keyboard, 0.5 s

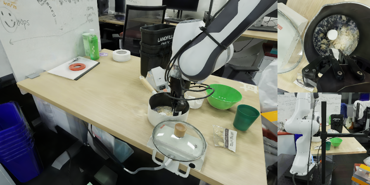R 165 423 520, 2 100 -1, -5 1 100, 22. Camera 465, 2 54 84, 100 -4 0

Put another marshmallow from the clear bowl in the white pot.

> f2 z21
